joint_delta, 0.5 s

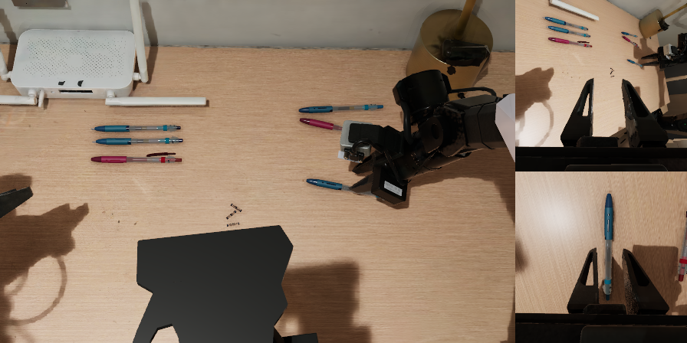R joints 7 114 -60 14 27 -61, 351 -214 48, 17 47 -87, 95 -33 0, 25. L joints 6 78 -31 -15 -43 -17, 299 235 216, 60 -65 -47, -26 -71 66, 30. Camera -11 7 851, 44 -8 -90, -13 -99 3

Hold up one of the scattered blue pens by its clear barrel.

R498530527447501496499 L500500500500500500501
